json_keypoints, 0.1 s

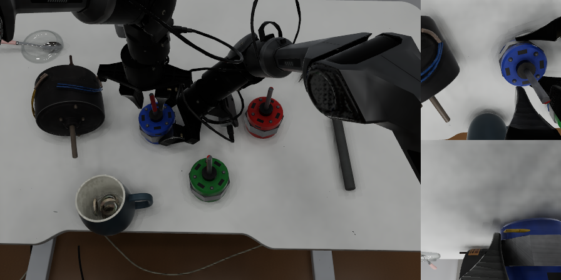R 377 80 23, -10 67 -73, -99 -14 1, 70. L 369 95 118, -2 1 -100, -7 -100 0, 30. Camera 4 -7 685, 45 0 -89, 1 -100 1
{"right": {"points": [388.8, -1.0, 110.4, 421.3, 86.4, 22.4, 332.1, 73.7, 23.0]}, "left": {"points": [370.8, 94.6, 238.1, 366.8, 70.3, 118.1, 370.3, 120.3, 118.3]}}

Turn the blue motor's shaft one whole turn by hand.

{"right": {"points": [388.7, -0.9, 110.5, 415.0, 85.6, 22.5, 338.2, 74.7, 23.1]}, "left": {"points": [371.8, 91.9, 243.2, 357.2, 73.1, 122.9, 388.6, 112.6, 123.5]}}
